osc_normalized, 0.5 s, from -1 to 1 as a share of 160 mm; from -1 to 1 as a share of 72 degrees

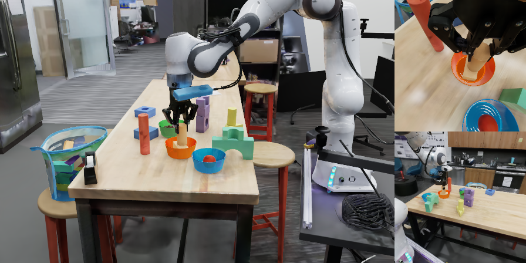R 550 103 101, -3 -1 -100, -71 -70 2, 32. Camera 202 1276 569, 22 -91 -36, -97 -24 0

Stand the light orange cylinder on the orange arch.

[0.001, -0.001, -0.008, 0.002, -0.003, 0.000, -0.26]
